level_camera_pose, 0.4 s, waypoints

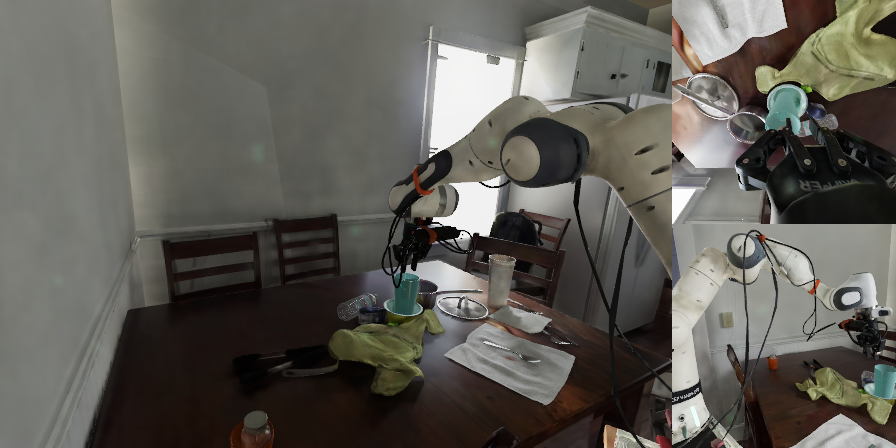R 250 365 1021, -4 98 19, -92 4 -39, 38. Camera 586, 1 21 98, 100 -3 0
R562591505496598519408504461038

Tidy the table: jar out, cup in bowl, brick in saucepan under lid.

R553591513501598522406508468038
